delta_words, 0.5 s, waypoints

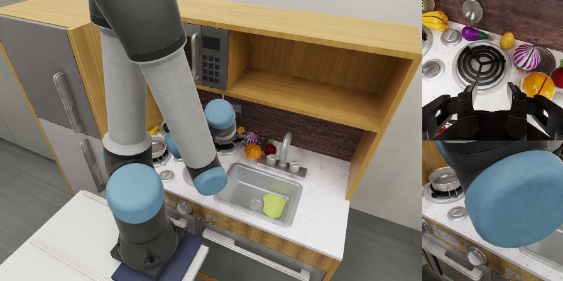R 58 637 750, 12 81 57, 99 -5 -15, 45. Camera 715, 0 64 76, 100 0 0

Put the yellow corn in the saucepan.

R right 36 down 6 away 102 tipaway 4 cw 11 tipright 13 close 1
